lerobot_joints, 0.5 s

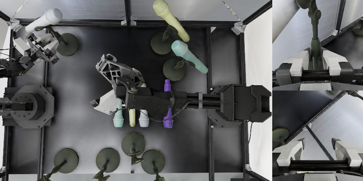R joints -4 23 -29 -38 80 -60, 152 48 300, 61 26 -75, 34 76 55, 64. L joints 88 1 72 45 -68 -12, 307 316 140, 71 -68 -16, -69 -72 -1, 24. Camera 4 -14 927, 8 -1 -100, 0 -100 1
{"right_j1.pos": -4.4, "right_j2.pos": 23.5, "right_j3.pos": -29.4, "right_j4.pos": -37.6, "right_j5.pos": 79.5, "right_j6.pos": -59.6, "right_grip.pos": 99, "left_j1.pos": 87.5, "left_j2.pos": 1.2, "left_j3.pos": 71.5, "left_j4.pos": 44.8, "left_j5.pos": -68.5, "left_j6.pos": -11.8, "left_grip.pos": 37}

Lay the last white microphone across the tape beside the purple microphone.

{"right_j1.pos": -3.8, "right_j2.pos": 25.0, "right_j3.pos": -33.1, "right_j4.pos": -39.1, "right_j5.pos": 81.4, "right_j6.pos": -58.5, "right_grip.pos": 100, "left_j1.pos": 67.0, "left_j2.pos": -14.7, "left_j3.pos": 73.0, "left_j4.pos": 26.8, "left_j5.pos": -51.8, "left_j6.pos": -14.8, "left_grip.pos": 0}
